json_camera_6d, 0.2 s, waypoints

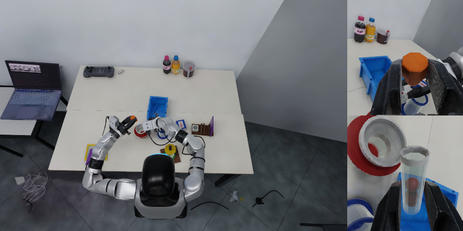R -140 38 1107, -60 0 80, -20 -97 -15, 24. L -209 15 978, 66 -66 36, 71 40 -58, 25. Camera 1129, 2 -48 -88
{"right": {"position": [-0.140, 0.038, 1.107], "rotation": [-0.774, 0.248, -0.582, -0.200, -0.969, -0.146], "gripper": 0.024}, "left": {"position": [-0.209, 0.015, 0.978], "rotation": [-0.237, -0.637, -0.733, 0.714, 0.397, -0.576], "gripper": 0.025}}

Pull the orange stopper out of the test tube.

{"right": {"position": [-0.150, 0.031, 1.115], "rotation": [-0.775, 0.365, -0.516, -0.281, -0.930, -0.236], "gripper": 0.000}, "left": {"position": [-0.209, 0.015, 0.978], "rotation": [-0.241, -0.637, -0.732, 0.714, 0.395, -0.579], "gripper": 0.000}}
